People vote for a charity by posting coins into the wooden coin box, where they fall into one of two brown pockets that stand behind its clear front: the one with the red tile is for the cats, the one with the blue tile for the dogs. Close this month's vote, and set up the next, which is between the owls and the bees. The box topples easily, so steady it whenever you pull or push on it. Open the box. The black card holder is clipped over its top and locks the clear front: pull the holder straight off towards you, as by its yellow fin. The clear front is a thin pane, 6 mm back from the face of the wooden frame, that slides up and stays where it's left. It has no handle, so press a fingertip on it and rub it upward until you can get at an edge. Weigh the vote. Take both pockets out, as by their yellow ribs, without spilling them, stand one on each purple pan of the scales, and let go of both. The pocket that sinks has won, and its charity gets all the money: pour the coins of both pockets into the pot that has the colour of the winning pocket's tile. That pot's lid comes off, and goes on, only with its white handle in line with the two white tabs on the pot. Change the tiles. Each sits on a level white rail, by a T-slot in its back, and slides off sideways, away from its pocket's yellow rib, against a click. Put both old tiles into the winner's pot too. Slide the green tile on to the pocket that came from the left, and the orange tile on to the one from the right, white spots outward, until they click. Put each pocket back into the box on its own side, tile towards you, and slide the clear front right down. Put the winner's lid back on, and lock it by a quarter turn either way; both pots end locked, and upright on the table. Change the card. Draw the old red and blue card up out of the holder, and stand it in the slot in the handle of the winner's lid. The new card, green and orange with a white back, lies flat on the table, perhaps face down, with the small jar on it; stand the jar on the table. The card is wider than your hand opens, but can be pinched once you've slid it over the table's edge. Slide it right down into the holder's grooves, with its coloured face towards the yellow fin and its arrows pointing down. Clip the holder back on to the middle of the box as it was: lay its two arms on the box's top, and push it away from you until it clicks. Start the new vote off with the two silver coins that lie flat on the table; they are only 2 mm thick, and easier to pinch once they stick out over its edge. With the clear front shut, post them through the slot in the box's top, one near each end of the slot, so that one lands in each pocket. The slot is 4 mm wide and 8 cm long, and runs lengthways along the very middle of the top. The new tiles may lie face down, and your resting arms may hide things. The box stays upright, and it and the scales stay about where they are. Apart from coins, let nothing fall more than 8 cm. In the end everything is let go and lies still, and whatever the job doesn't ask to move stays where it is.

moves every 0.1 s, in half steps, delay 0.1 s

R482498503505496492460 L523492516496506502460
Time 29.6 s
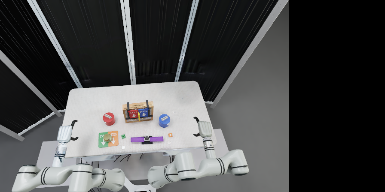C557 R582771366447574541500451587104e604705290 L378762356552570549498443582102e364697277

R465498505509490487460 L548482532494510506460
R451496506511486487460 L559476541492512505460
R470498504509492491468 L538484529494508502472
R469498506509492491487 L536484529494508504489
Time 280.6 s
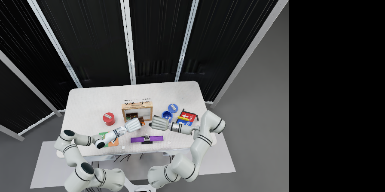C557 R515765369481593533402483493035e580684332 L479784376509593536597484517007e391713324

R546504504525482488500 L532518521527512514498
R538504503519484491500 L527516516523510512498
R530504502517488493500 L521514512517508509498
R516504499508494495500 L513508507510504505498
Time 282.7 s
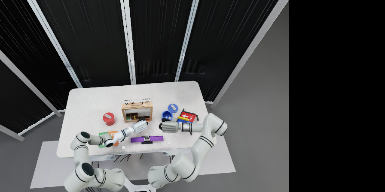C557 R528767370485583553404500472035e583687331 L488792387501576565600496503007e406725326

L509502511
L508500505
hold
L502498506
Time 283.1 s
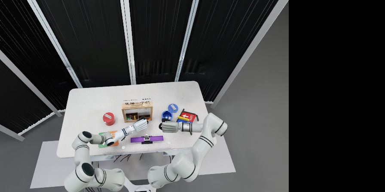C557 R529767370485583553404501472035e583687331 L488793389501576565600496503007e408725327

L501498512
L501498510
L501500508
L501502510
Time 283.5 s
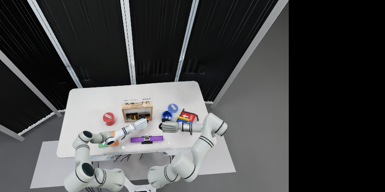C557 R529767370485583553404501472035e583687331 L488793391501576565600496503007e409725328

L501500510
L502500504
hold
hold
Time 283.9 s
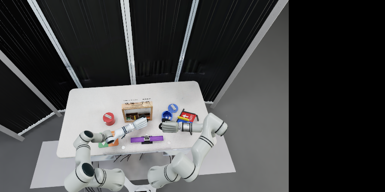C557 R529767370485583553404501472035e583687331 L488793393501576565600496503007e410725328

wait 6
L502500504
L501500512
L499500510
L497500512
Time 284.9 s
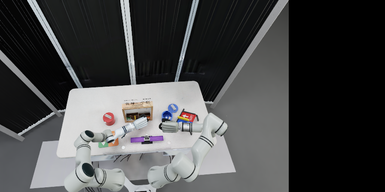C557 R529767370485583553404501472035e583687331 L489793394501576565600496503007e411725328

L497502514
L497502514
L497502510
L496502506
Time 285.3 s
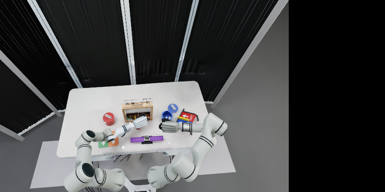C557 R529767370485583553404501472035e583687331 L488793396501576565600496503007e412726328

L496502504
L496502504
L496500504
L496500502
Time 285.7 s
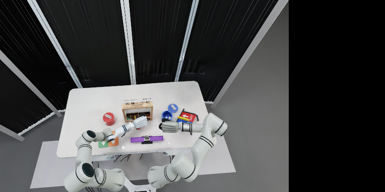C557 R529767370485583553404501472035e583687331 L488793396502576565600496502007e412726328

L496500502
L496500504
L496500504
L496500504
L496500504
L496500504
L496500504
L496500502
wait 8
R490500499489510507500 L500500500500500500514
R480500496481520515500 L500500498500500500512
R476500496477526516500 L500498496500500500518
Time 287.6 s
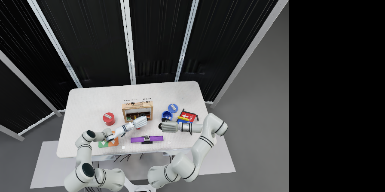C557 R527766370484586549403494479036e583687330 L488793396501576565600496503008e412726328

R476500498475526516500 L501498492500500500513
R476500500475526516500 L500490474500500500507
R476502500477526514500 L500484454
R478506498479524512500 L475480456496502500500
